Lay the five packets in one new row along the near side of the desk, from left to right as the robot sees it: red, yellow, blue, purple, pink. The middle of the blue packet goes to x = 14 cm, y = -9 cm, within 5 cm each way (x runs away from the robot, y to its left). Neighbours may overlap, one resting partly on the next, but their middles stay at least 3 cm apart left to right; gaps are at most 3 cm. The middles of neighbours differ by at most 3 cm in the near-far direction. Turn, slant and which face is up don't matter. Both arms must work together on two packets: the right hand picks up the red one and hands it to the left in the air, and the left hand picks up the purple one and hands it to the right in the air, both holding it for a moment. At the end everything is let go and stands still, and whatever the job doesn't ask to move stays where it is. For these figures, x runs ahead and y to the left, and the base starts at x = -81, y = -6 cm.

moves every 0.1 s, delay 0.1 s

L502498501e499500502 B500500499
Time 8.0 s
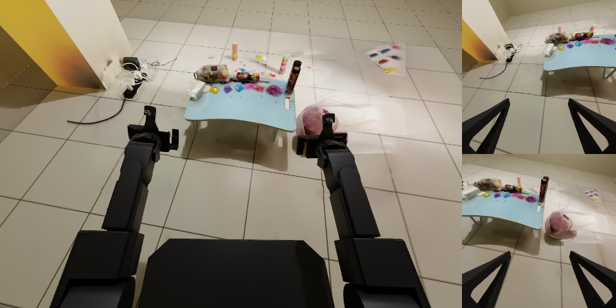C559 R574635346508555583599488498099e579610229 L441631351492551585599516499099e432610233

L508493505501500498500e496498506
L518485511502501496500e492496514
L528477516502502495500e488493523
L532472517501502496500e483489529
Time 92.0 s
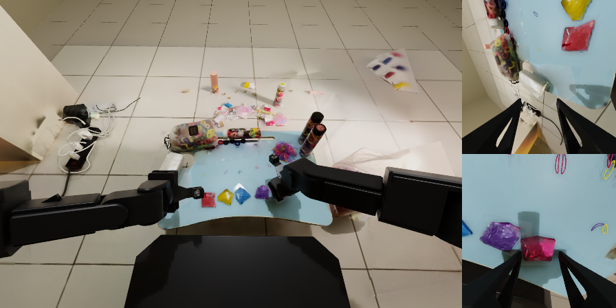C560 R545663304498600501590501543062e605577273 L456636302498581558501558419059e386564264

R501472507503498501500
R505476505503498501500
R518470502
R524462500
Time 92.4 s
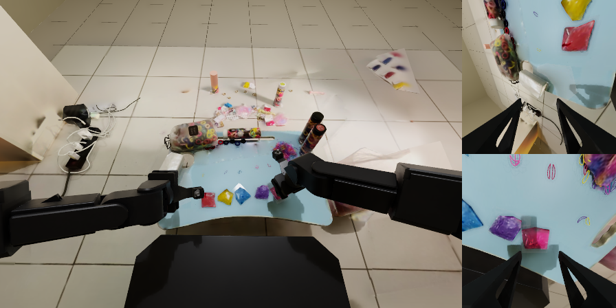C560 R548655303499600501590500543062e610572272 L456636302498581558501558419059e386564264

R527456502503499501500
R525455504503499502500
R515463503502499503500
R510471504502499502500
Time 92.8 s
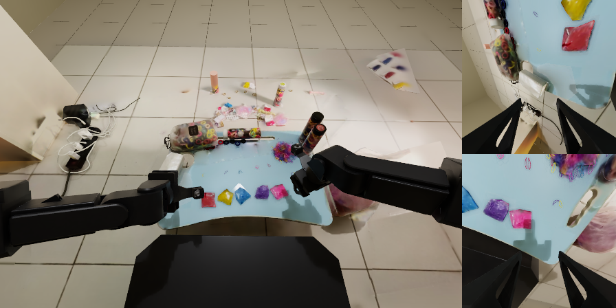C560 R560642301500600501590499543062e620563268 L456636302498581558501558419059e386564264

R501483503
R497489504502499502500
R497492505
R497492505
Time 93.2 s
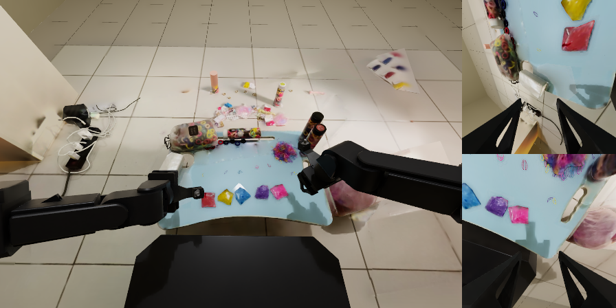C560 R562638301499600501590500543062e623559267 L456636302498581558501558419059e386564264

R498492505
R498492505
R499494504
R499497503
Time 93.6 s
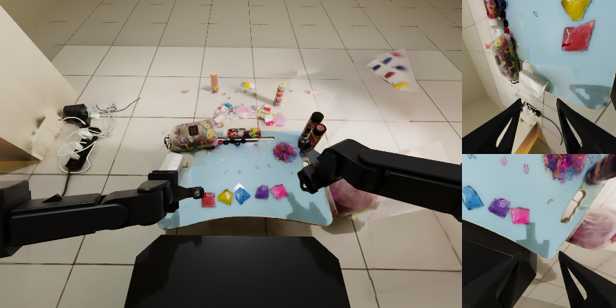C560 R561637302499600502590500543062e624559267 L456636302498581558501558419059e386564264

hold
hold
hold
hold
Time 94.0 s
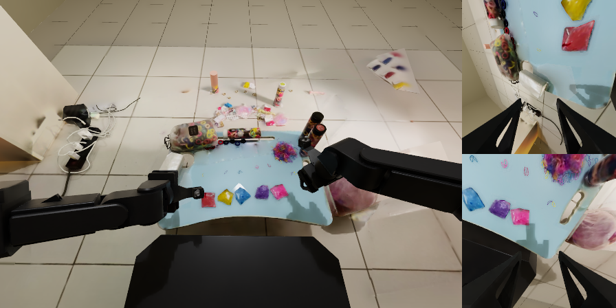C560 R561636302498600503590500543062e624559267 L456636302498581558501558419059e386564264

hold
hold
hold
hold
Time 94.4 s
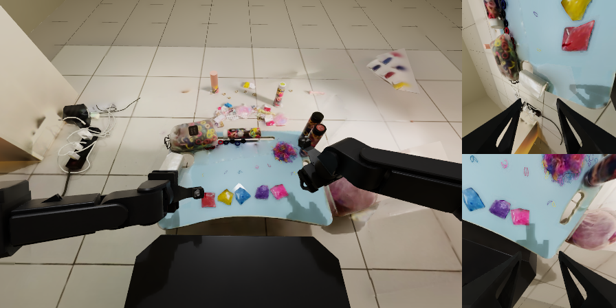C560 R561636302498600503590500543062e624559267 L456636302498581558501558419059e386564264

hold
hold
hold
hold
